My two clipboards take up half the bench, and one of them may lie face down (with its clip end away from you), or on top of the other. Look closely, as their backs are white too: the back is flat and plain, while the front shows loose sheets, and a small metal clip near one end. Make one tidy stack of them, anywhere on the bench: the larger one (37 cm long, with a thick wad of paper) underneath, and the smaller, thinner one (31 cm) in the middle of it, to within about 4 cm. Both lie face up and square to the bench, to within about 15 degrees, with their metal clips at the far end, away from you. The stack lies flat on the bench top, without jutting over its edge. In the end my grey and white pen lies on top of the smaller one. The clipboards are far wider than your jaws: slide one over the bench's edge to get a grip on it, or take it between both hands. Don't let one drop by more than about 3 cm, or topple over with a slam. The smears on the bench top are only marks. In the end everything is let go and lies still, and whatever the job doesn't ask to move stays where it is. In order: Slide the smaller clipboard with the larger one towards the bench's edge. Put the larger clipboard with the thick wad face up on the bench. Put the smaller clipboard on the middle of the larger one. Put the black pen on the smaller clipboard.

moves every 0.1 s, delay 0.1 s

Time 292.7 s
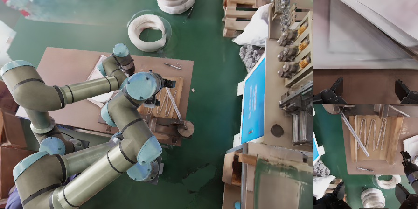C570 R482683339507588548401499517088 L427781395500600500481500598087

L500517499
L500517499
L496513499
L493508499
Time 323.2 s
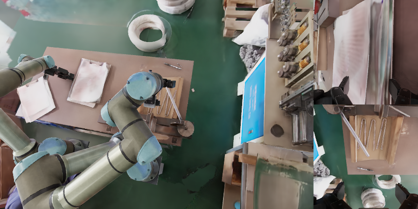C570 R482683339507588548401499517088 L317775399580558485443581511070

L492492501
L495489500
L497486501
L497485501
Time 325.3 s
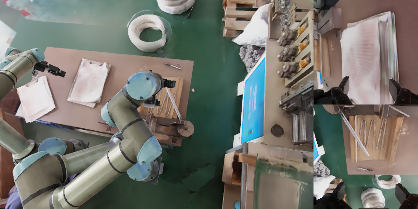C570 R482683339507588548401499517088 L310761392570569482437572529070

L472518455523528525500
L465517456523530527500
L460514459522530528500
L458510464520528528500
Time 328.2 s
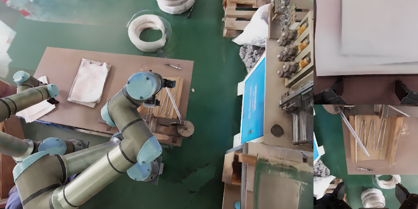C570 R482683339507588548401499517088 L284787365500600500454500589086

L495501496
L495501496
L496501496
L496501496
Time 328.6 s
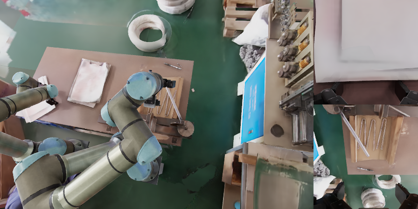C570 R482683339507588548401499517088 L282787364500600500454500589086

L494500494500502500500
L492500492
L489500490500504500500
L488501490500503500500
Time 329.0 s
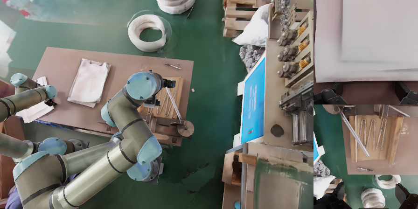C570 R482683339507588548401499517088 L279787361500600500457500590086

L487500489500504500500
L487500489500503500500
L488500489500504500500
L487501489500504500500
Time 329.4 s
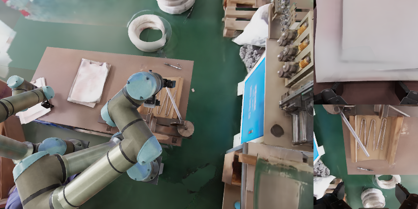C570 R482683339507588548401499517088 L275787358500600500461500592086

L487501490500504500500
L487500490500504500500
L487500490500504500500
L487500490500504500500
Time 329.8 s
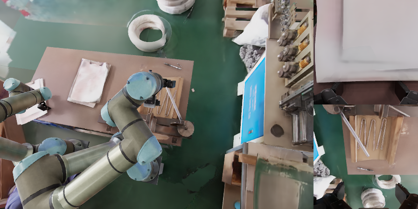C570 R482683339507588548401499517088 L271787355500600500465500594086

L487501490500503500500
L487501491500503500500
L492499494
L498497498
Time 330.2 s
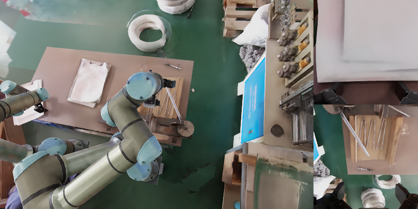C570 R482683339507588548401499517088 L266787351500600500469500595086

L504492501
L506489502
L505485502
L503485501
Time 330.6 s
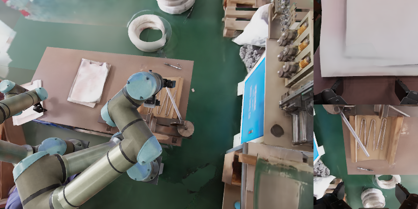C570 R482683339507588548401499517088 L268783352500600500469500595086

L501484501
L501484501
L501484501
L501484501
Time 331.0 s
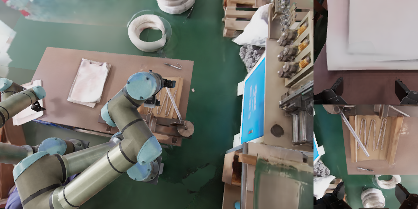C570 R482683339507588548401499517088 L269777352500600500469500595086

L501484501
L502484501
L502484501
L501484501
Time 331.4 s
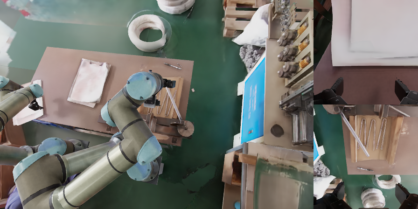C570 R482683339507588548401499517088 L269771352500600500469500595086

L500489501
L500495501
hold
hold
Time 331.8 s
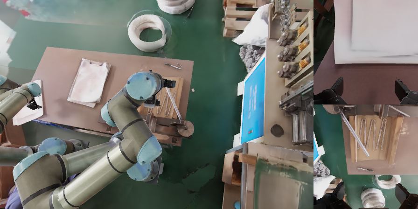C570 R482683339507588548401499517088 L269769352500600500468500595086

L499500501
L496499503498497498500
L491499507496492495500
L484498510494487491500
L479498512493483488500
L473497513492479486500
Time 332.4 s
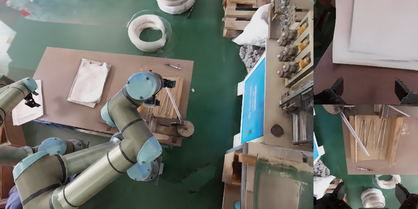C570 R482683339507588548401499517088 L263768356512599494454511588086

L467497513491476484500
L461497512490473483500
L455497510489471481500
L450498508488468480500
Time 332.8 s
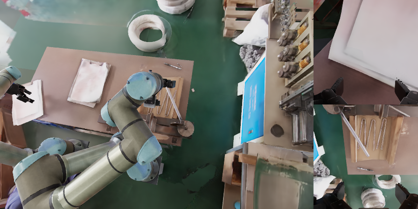C570 R482683339507588548401499517088 L249767360537593490432534565086

L445499504488467479500
L443500500489467479500
L441501495490467479500
L441502490490467479500
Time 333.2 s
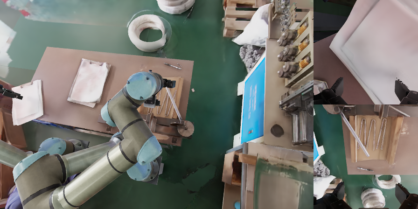C570 R482683339507588548401499517088 L230766360559580497425557533086

L442503486490469480500
L446503484491471481500
L450504482492474482500
L457504482493477484500
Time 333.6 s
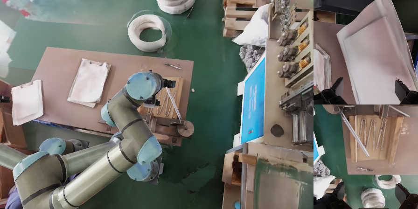C570 R482683339507588548401499517088 L210767355575564515435576499086

L464505483495482487500
L474504486496486491500
L484503491498491494500
L493502496499496497500
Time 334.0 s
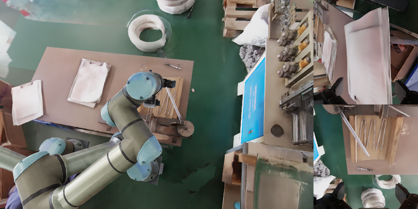C570 R482683339507588548401499517088 L200768349579555527448584483086

L498501499
hold
hold
hold
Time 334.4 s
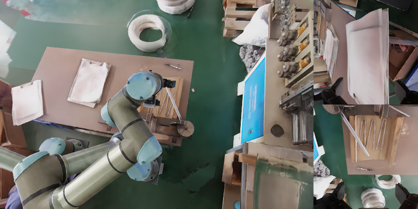C570 R482683339507588548401499517088 L199769349579555527448584483086

L507514503
L522542509
L539565514
L539558512
L522529506
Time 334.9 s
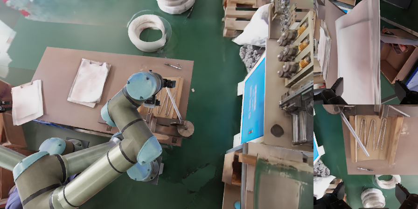C570 R482683339507588548401499517088 L211788353580554527449584483086

L506506502
hold
hold
hold
L500493500500500500460
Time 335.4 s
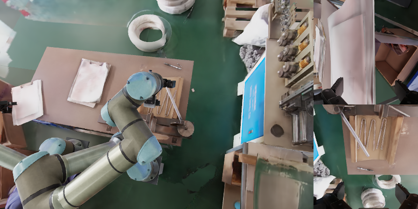C570 R482683339507588548401499517088 L211788353580554527449584483086

L501488500500500500460
L501484500500500500460
L501484501500500500460
L502484501500500500460
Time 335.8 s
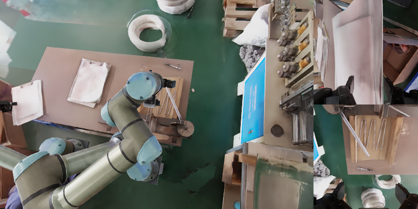C570 R482683339507588548401499517088 L212784353580554527449584482043

L502483501500500500460
L503483501500500500471
L504485501500500500472
L504485501500500500473
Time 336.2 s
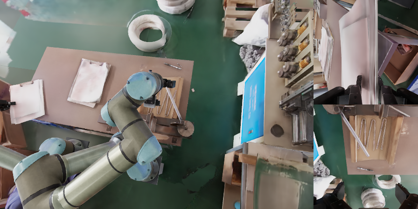C570 R482683339507588548401499517088 L212778354579554527448584483025

L504485501500500500475
L504485501500500500476
L505485501500500500476
L506485501500500500478
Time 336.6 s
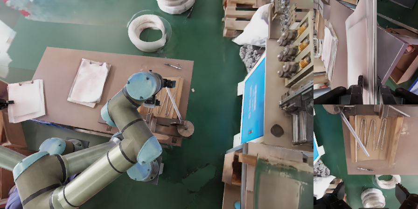C570 R482683339507588548401499517088 L214772354579555527448584483021

L506485502500500500478
L506485502500500500480
L506485502500500500481
L507486502500500500481
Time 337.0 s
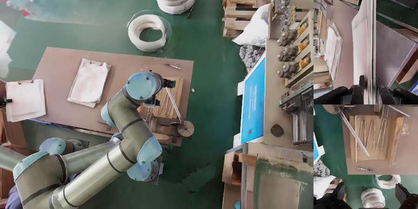C570 R482683339507588548401499517088 L216766355579555527448584483017

L507486502500500500482
L508486502500500500483
L508486502499500499484
L508487502499500499485
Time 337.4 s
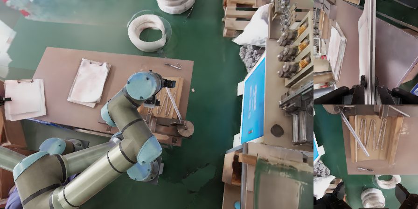C570 R482683339507588548401499517088 L218761356579554527449584482013

L508487502
L508486503
L509486503
L507486502
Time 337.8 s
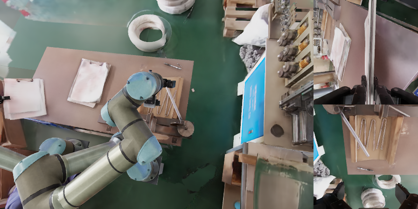C570 R482683339507588548401499517088 L221756357580554527449584482012

L505485501
L502484500
L500483501
L500489501
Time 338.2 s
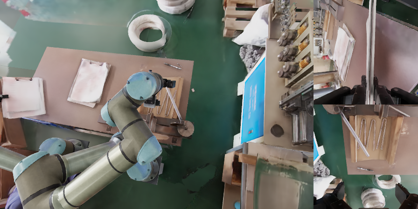C570 R482683339507588548401499517088 L222750357580554527449584482012

L500495500
hold
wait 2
L507498507501501500490
L527495525501504499490
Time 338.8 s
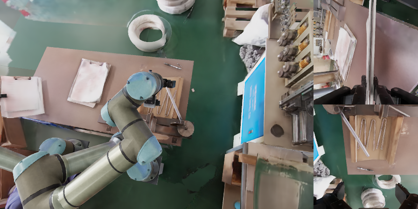C570 R482683339507588548401499517088 L223749358580554527449584483012

L557490549502509497490
L589485568502513494490
L616481575502516493490
L636479571502518492490
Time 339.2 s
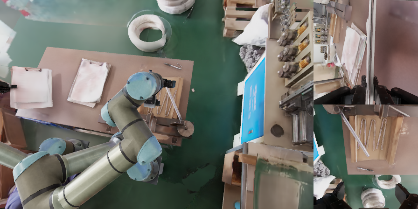C570 R482683339507588548401499517088 L250745379586549517452587491012

L592486542501512495490
L595486532500512494490
L607485526500513494490
L643481526499518492490
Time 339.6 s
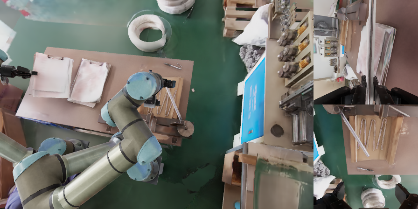C570 R482683339507588548401499517088 L296738395591540498460591501012

L623483511499515493490
L595488501498512494490
L560492498499507496490
L526497498500504499490
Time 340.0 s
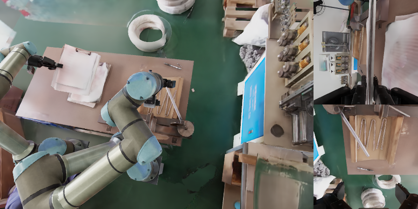C570 R482683339507588548401499517088 L327734397593534485466594505012

L506499499
hold
hold
hold
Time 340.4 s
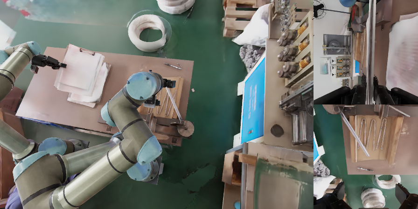C570 R482683339507588548401499517088 L328734397593535485466594506012

L498526503500500498490
L496575503499500494490
L496596500498499492490
L498566497498499494490
L499520498
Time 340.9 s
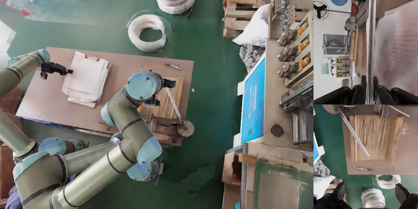C570 R482683339507588548401499517088 L327759397595528485473596504012

hold
hold
hold
hold
L501506500501500505540
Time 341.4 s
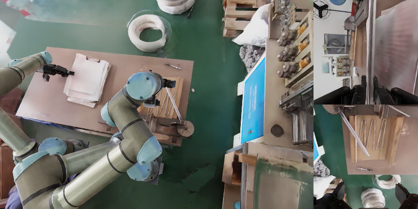C570 R482683339507588548401499517088 L327759397595527485473596504012

L502511500501500509540
L503514498502501512540
L503513498502501511531
L503513499502500512519
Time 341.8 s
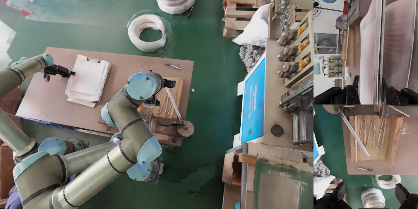C570 R482683339507588548401499517088 L328764397590541485460591507051

L503513499502500512507
L503513499502500512500
L503513498502500512500
L500511499501500510500
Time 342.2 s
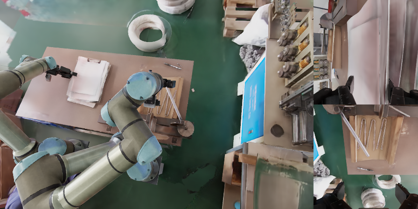C570 R482683339507588548401499517088 L329769397583554487447584509054

L498509500501500509500
L494505501501500504500
L492502501
L490500501
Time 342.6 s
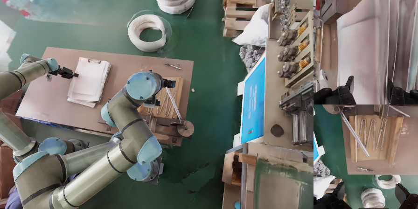C570 R482683339507588548401499517088 L327770397580558487442581509054

L490500502
L490500502
L489500501
L489499501
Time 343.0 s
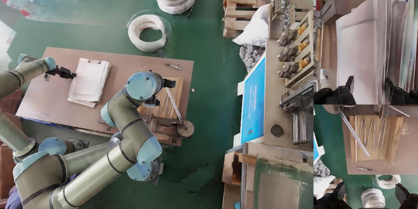C570 R482683339507588548401499517088 L324770398580558487442581509054

L489497501
L492492502
L495488501
L497485500
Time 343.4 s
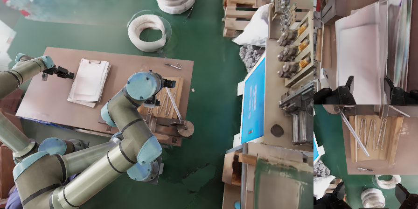C570 R482683339507588548401499517088 L321768398580558487442581509054

L497484500
L497484501
L497484501
L497484501
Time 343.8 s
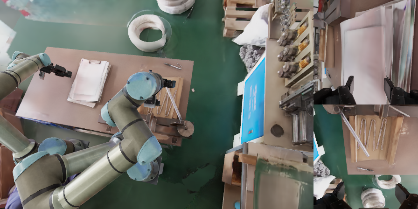C570 R482683339507588548401499517088 L320763398580558487442581509054

L497484500
L497484500
L498484500
L498484501
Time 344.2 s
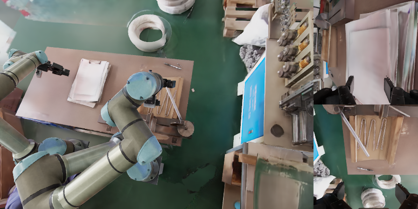C570 R482683339507588548401499517088 L319756398580558487442581509054

L497484501
L498489500
L499495500
hold
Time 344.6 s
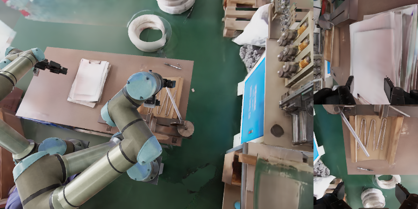C570 R482683339507588548401499517088 L318753399580558487442581509054

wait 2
R502501502500499500500
R507502507498496499500
R514505516496491498500
R521509526494486496500
R526516536492481495500
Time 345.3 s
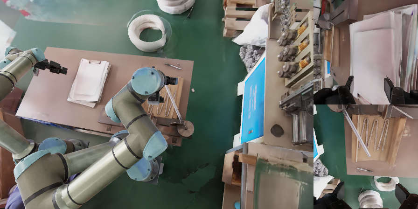C570 R487685346504590544400502504088 L318753399580558487442581509054

R530523545491478494500
R531532554489475494500
R530542562489472494500
R525554569488469493500
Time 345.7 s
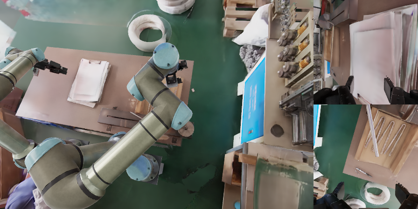C570 R496695362499594533403507477088 L318753399580558487442581509054

R519565574488468493500
R512575576488467493500
R505582575488468494500
R497587570489468495500
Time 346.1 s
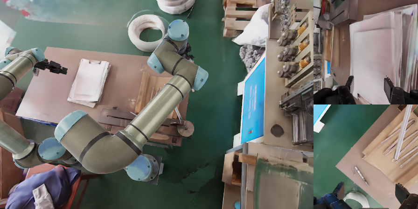C570 R501725392497599516425508435088 L318753399580558487442581509054

R489588564490470495500
R484587555491472496500
R482580546492476496500
R482569535493480497500
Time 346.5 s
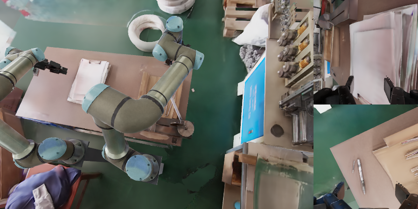C570 R496756411499600504451503413088 L318753399580558487442581509054

R485552525495485498500
R490533515497490499500
R496515507499495500500
R499504502
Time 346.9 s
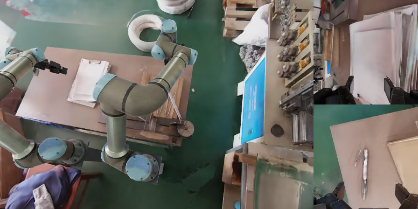C570 R492767416500600500462500408088 L318753399580558487442581509054

hold
hold
hold
R501505501500501500460
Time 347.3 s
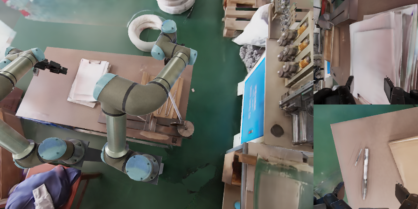C570 R492767416500600500462500408087 L318753399580558487442581509054

R502511501500502500460
R502515501500502500460
R502516500499501500471
R502515500499501500486
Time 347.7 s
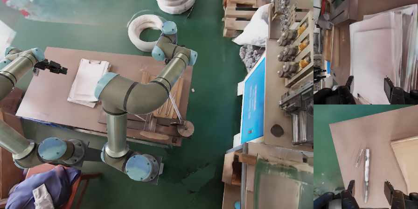C570 R493771417500600500460500408046 L318753399580558487442581509054

R502515500500501500494
R501510501
R500510499
R501509499499501500500
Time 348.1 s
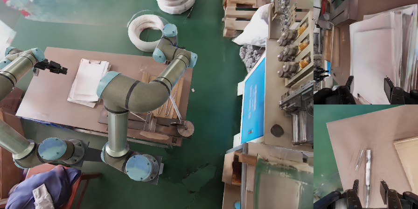C570 R493775417500600500460500409040 L318753399580558487442581509054

R501511499
R501507499
R500505500
R500506500
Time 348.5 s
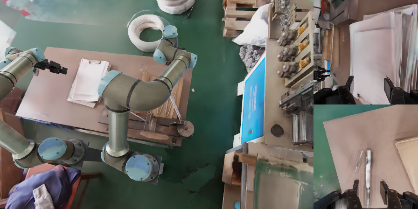C570 R494778417500600500459500409040 L318753399580558487442581509054

R500508500
R500508499
R500506499
R500506499
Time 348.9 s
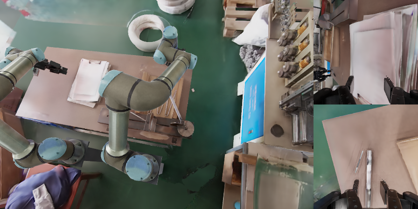C570 R494780417500600500459500409040 L318753399580558487442581509054

R500506499
R500506499
R500505499
R500504499
